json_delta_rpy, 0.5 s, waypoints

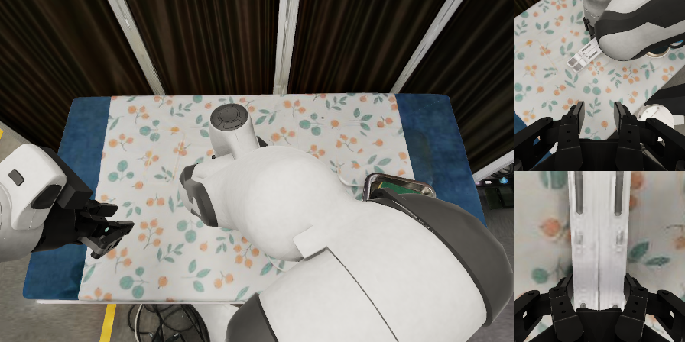R 504 20 24, 0 -1 -100, -100 -3 0, 55. L 317 199 342, 28 -30 -91, -66 -75 4, 35. Camera 173 -35 845, 41 1 -91, 0 -100 -1

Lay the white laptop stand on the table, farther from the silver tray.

{"right": {"position": {"x": 0.9, "y": 0.4, "z": -0.2}, "grip": 0.92}, "left": {"rotation": {"roll": 0.0, "pitch": 0.1, "yaw": 0.0}}}
